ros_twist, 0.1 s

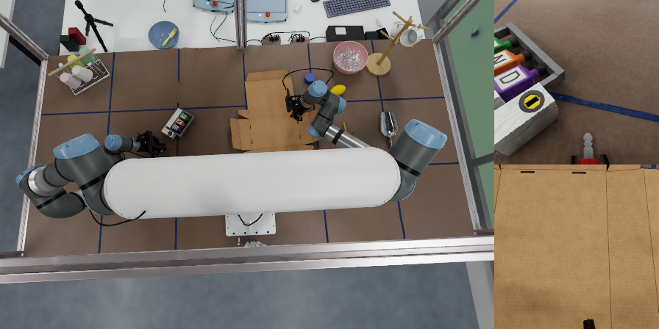R 491 -259 80, -2 26 -97, 100 6 0, 0. L 367 472 15, 14 -58 -81, -97 -23 0, 25. Camera -148 13 1628, 24 0 -97, -5 -100 -1

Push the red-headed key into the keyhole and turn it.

right_twist: {linear: {x: 0.000, y: 0.000, z: 0.000}, angular: {x: 0.00, y: 0.00, z: 0.00}}
right_gripper: {position: 0.000}
left_twist: {linear: {x: 0.006, y: 0.001, z: 0.111}, angular: {x: 0.00, y: 0.00, z: 0.00}}
left_gripper: {position: 0.000}
